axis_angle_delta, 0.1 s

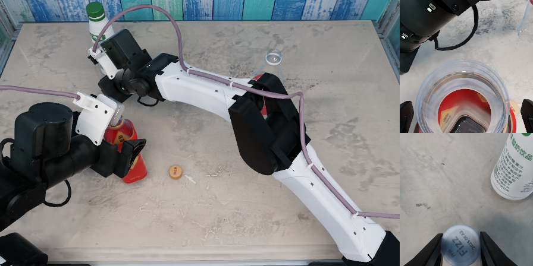R 443 216 71, 49 57 -66, 76 -65 0, 29. L 245 149 159, 72 -47 -51, -55 -83 0, 90. Camera -114 0 700, 55 0 -83, 0 -100 0

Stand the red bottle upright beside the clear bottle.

right position: -0.6 -1.8 5.1; rotation: 0.76 -0.48 -0.44 2.3; gripper: 1.7
left position: 0.0 0.0 0.2; rotation: -0.57 -0.81 0.14 0.7; gripper: 9.1
